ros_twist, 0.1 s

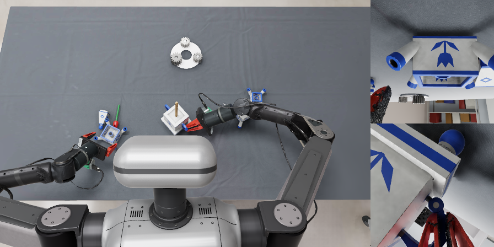R 360 -53 61, -17 85 -50, -61 -49 -62, 7. L 320 268 73, 60 -31 -74, 47 88 1, 89. Camera 30 -19 1142, 31 -2 -95, -3 -100 1

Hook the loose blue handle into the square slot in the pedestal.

right_twist: {linear: {x: -0.001, y: 0.004, z: -0.001}, angular: {x: 0.08, y: -0.04, z: -0.03}}
right_gripper: {position: 0.000}
left_twist: {linear: {x: 0.000, y: 0.000, z: 0.000}, angular: {x: 0.00, y: 0.00, z: 0.00}}
left_gripper: {position: 0.087}
